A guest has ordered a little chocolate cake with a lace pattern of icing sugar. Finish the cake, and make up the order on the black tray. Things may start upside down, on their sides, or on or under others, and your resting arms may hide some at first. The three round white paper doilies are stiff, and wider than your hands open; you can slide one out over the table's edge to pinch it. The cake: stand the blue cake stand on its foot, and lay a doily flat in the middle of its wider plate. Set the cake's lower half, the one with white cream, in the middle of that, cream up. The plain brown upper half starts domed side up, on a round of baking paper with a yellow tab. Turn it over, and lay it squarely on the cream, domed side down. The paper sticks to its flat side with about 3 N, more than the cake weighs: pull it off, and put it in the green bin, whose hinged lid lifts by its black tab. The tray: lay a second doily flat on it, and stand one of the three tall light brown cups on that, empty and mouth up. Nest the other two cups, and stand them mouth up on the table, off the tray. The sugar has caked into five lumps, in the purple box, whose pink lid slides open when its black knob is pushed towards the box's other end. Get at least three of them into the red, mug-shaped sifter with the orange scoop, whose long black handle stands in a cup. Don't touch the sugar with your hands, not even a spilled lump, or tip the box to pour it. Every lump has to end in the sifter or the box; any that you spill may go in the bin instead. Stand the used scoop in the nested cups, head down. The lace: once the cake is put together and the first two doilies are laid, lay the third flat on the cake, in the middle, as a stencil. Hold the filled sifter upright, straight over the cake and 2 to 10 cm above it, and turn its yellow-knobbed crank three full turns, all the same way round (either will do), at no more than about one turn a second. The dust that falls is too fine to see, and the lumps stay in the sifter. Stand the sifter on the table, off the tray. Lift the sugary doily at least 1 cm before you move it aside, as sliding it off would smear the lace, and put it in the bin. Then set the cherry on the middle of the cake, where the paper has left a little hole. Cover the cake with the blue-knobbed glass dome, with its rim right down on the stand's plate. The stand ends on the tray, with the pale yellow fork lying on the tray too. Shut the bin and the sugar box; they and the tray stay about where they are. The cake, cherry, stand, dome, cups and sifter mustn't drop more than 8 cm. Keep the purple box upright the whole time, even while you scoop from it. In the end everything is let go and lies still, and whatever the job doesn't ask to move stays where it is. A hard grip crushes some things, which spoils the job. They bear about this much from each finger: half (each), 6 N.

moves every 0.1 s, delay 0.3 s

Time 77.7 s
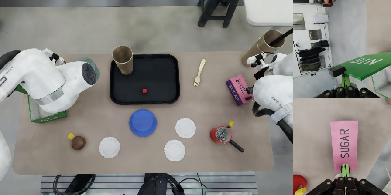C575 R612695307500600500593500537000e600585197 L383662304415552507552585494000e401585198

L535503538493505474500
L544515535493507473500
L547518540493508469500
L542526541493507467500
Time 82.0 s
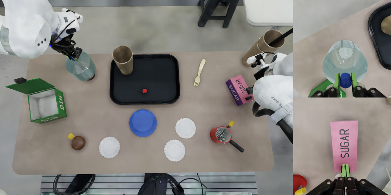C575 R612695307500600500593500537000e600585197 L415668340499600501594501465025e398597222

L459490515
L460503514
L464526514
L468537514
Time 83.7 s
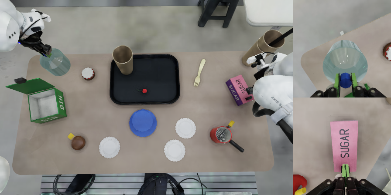C575 R612695308500600500593500536002e599585199 L383686350500600500594500465025e389606231

R467507524500514500520 L500501500499500500510
R470505523500514500511 L500481499
R467505523500515500500 L500460500
R465506524500515500500 L500465499
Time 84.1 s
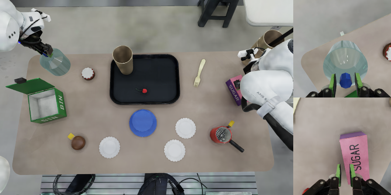C575 R598698317500600500599500516031e597588206 L383686351500600500594500465042e389606231

R467506524500514500500 L500490498
R469505524500514500500 L500509500
R468506524500514500500 L500504501
R468506523500514500500 L500497499
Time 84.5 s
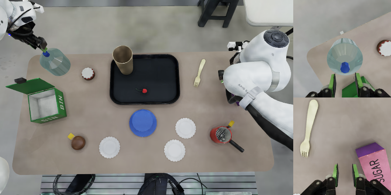C575 R586701325500600500600500497032e594592214 L383675350500600499594500465042e389606231

R468506523499514500500 L500499499
R469505522499514500500
R470504522500513500500
R484502513500507500500
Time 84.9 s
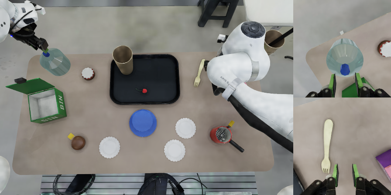C575 R571704336500600500596500474032e589599223 L383676351500600499594500465042e389606231

R496500504
R504498499
R501498499
R499499499
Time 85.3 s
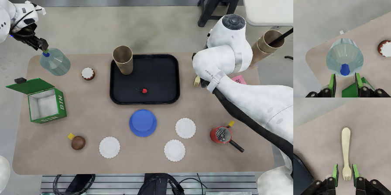C575 R565705340501600500594499465032e586603228 L383677351500600499594500465042e389606231

hold
hold
hold
hold
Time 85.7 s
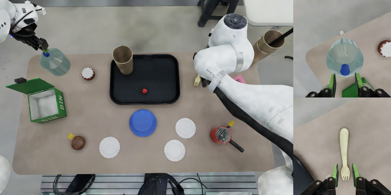C575 R565705340500600500594499465032e586604229 L383677351500600500594500465042e389606231

hold
hold
R500516499
R499532499
R499536501
R499527503
R499508501
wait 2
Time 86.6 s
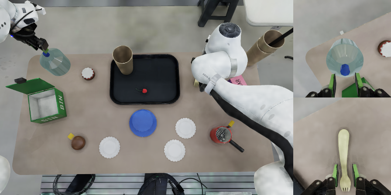C575 R565717340500600500594499465032e586606231 L383677351500600500594500465042e389606231

hold
R500500501501500500468
R500500501500500500468
R500500500500500500471
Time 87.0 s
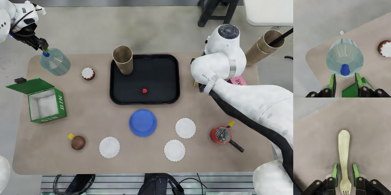C575 R565717340500600500594499466032e585606231 L383677351500600500594500465042e389606231

R500500500500500500480
R499481501500500500487
R499462501500500500487
R476465503500511500487
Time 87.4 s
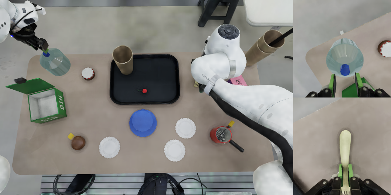C575 R565717340500600500594500466013e585605230 L383677351500600500594500465042e389606231

R455486506499522500490
R445507509499523499490
R454506511500521499490
R463497510500521500490
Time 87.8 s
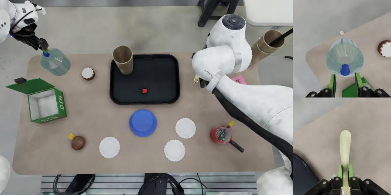C575 R555705340500600500587501451013e583605229 L383677351500600500594500465042e389606231

R460497507499520500490
R457502508499520500490
R458502510500520500490
R460500509500520500490
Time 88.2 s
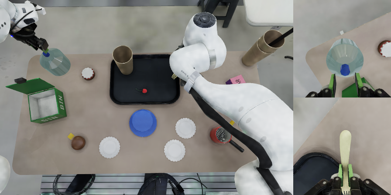C575 R537706344500600500568500426013e574613233 L383677351500600500594500465042e389606231

R459499509500520499490
R459501508499519499490
R461503509499518499490
R478511507500511500490
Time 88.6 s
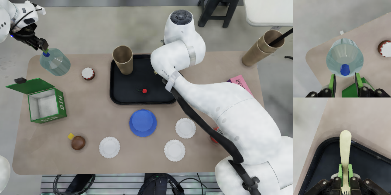C575 R516707347500600500540500408013e565626238 L383677351500600500594500465042e389606231

R493517504500504500490
R503521501
R502519501
R500512501
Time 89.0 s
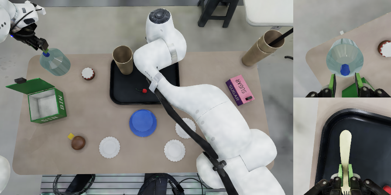C575 R508711348501600500527500404013e560637241 L383677351500600500594500465042e389606231

R500505501
hold
hold
hold
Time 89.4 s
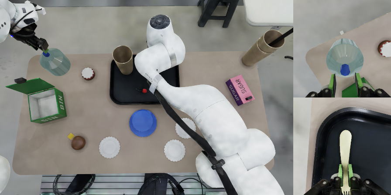C575 R508716348501600500527500404013e560638241 L383677351500600500594500465042e389606231

R501500500500500500514
R501500500500500500513
R501500500500500500513
R501500500500500500506
R501480496500497499500
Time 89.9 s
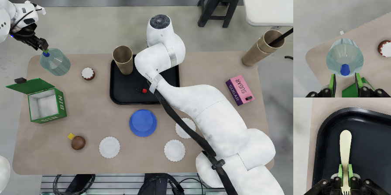C575 R508716348501600500527500404021e560638241 L383677351500600500594500465042e389606231

R501461493501495498500
R505460476501485491500
R509477463501475485500
R509494458503472483500
